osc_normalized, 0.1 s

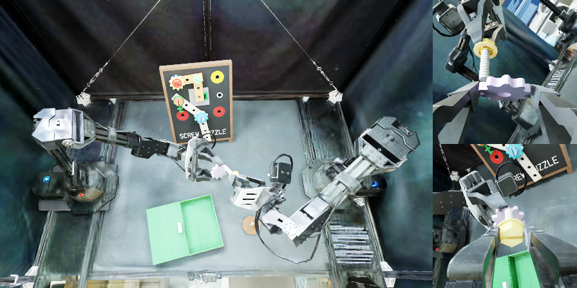R -64 -82 304, 76 45 -46, 10 -79 -60, 24. L -25 -33 245, -44 -88 19, -54 9 -83, 52. Camera -286 -20 962, 44 -1 -90, -1 -100 0

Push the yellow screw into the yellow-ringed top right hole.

[0.047, -0.015, 0.034, -0.004, -0.005, 0.000, 1.00, -0.002, 0.001, -0.014, -0.012, -0.034, -0.016, 0.61]
